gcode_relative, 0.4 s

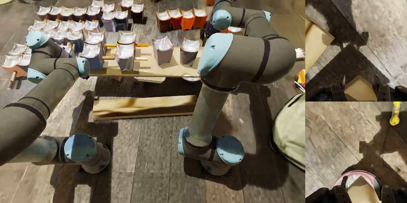R 609 -303 178, -2 2 -100, -72 -69 0, 49. L 409 389 174, 22 -22 -95, 71 71 0, 52. Camera -185 -5 937, 49 2 -87, 2 -100 -1

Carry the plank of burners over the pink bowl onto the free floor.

T1 G91 G1 X22.1 Y-1.1 Z-0.7 A0.0 B0.0 C0.0 S17.5
T2 G91 G1 X22.9 Y-1.4 Z-0.1 A0.0 B0.0 C0.0 S17.6
